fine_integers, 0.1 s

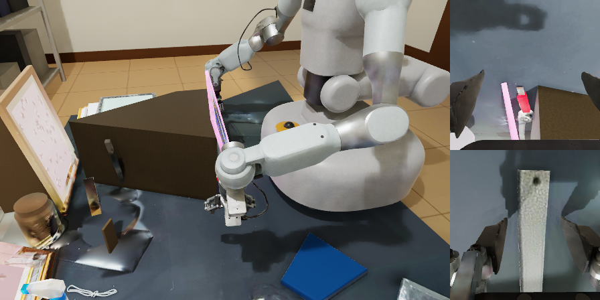R 283 -612 17, 0 -2 -100, -100 8 0, 52. L 392 257 126, -5 -42 -90, 99 -12 0, 92. Camera 548 946 818, -17 -82 -54, -98 20 0
28266,-61185,1662,21174,-23049,151,5173,39245,25717,12639,21002,18682,-4718,9220

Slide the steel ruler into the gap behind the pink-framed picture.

28273,-62111,1773,21133,-23045,213,5228,39249,25701,12637,21009,18696,-4702,9220
